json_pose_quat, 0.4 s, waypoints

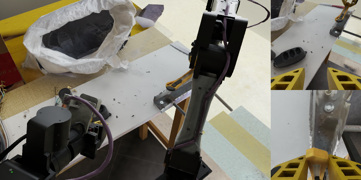R 239 -531 82, 4 19 -98, -100 -3 -4, 24. L 190 -99 191, 44 -75 -50, -86 -51 1, 29. Camera -123 2 701, 51 -37 -78, -59 -81 0
{"right": {"position": [0.239, -0.531, 0.082], "rotation": [0.081, -0.714, 0.693, 0.051], "gripper": 0.024}, "left": {"position": [0.190, -0.099, 0.191], "rotation": [0.250, 0.753, -0.427, 0.434], "gripper": 0.029}}

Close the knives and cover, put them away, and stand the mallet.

{"right": {"position": [0.230, -0.539, 0.092], "rotation": [0.069, -0.705, 0.703, 0.059], "gripper": 0.000}, "left": {"rotation": [0.246, 0.756, -0.425, 0.433], "gripper": 0.030}}
